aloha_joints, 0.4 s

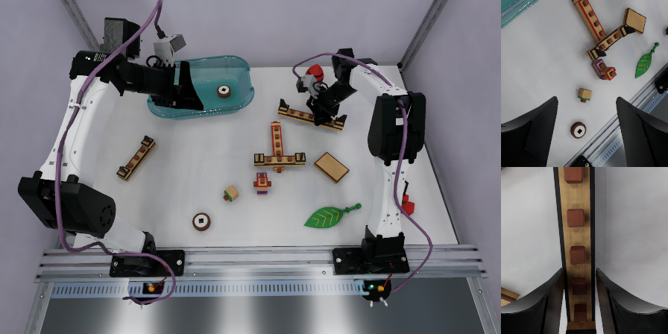R joints 5 129 106 -55 -27 -61, 461 -209 51, 13 48 -87, 94 -34 -5, 31. L joints -8 88 98 -64 37 4, 324 162 297, 38 -66 -65, -51 -74 45, 63. Camera -165 17 872, 48 0 -88, -1 -100 -1
[-0.135, 1.541, 1.707, -1.112, 0.644, 0.074, 0.73, 0.088, 2.260, 1.859, -0.968, -0.478, -1.063, 0.36]

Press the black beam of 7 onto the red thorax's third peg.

[-0.135, 1.541, 1.707, -1.112, 0.644, 0.074, 0.73, 0.158, 2.211, 1.917, -1.169, -0.661, -1.191, 0.20]
